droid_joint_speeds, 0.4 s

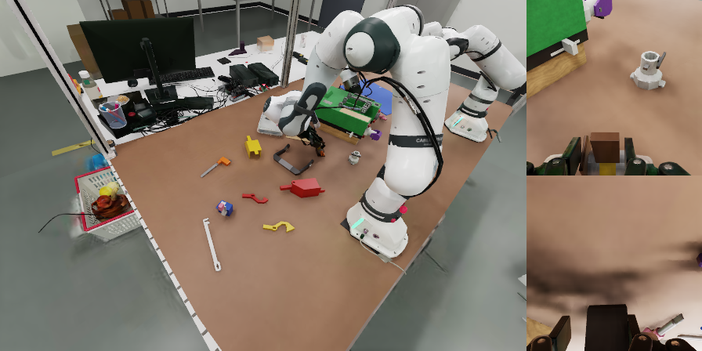R joints 34 62 -5 -64 27 81 22, 426 -142 22, -74 -1 -68, 2 -100 -1, 54. L joints 11 25 -13 -129 -41 112 155, 382 354 62, -48 -66 -58, -81 59 -1, 42. Camera -50 1170 752, 47 -48 -74, -66 -75 7

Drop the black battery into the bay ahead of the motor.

[0.27, -0.64, -0.10, -0.88, -0.14, 0.83, 0.03, 0.39, -0.26, -0.46, -0.07, -0.39, 0.17, 0.64, -0.36, 0.52]
